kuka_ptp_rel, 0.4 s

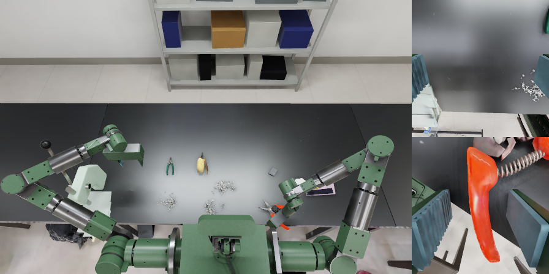R joints 33 74 -35 -138 96 51 72, 178 -272 21, 0 1 -100, 62 -78 0, 46. L joints -56 39 40 -118 -122 83 -55, 391 420 182, 0 1 -100, 4 -100 -1, 86. Camera -89 38 1206, 52 3 -85, 2 -100 -2

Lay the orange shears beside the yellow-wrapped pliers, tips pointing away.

R: PTP_REL {A1 0.15, A2 1.19, A3 -1.43, A4 -0.29, A5 -1.32, A6 -1.71, A7 1.30}
R: GRIP(0.0)
